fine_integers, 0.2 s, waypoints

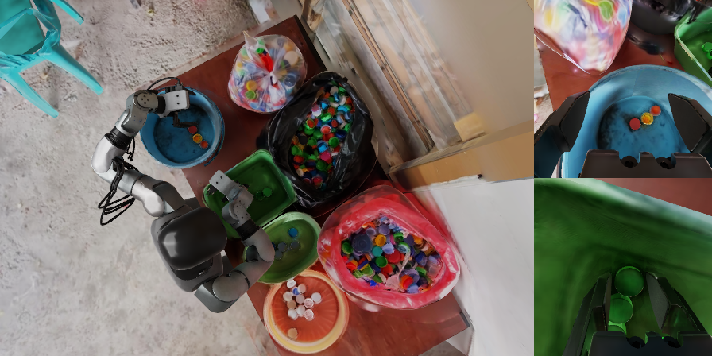R 144 102 17, -14 31 -94, 94 35 -2, 34. L 169 344 184, 65 -31 -69, -42 -91 1, 81. Camera 214 -11 1454, 4 6 -100, 88 -48 0
14428,10197,1672,-16220,-23198,-2578,3397,16892,34389,18423,26744,-5910,11355,8104

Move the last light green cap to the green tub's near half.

15062,9521,3677,-16106,-23614,-2381,3504,16901,34371,18427,26731,-5913,11373,8176
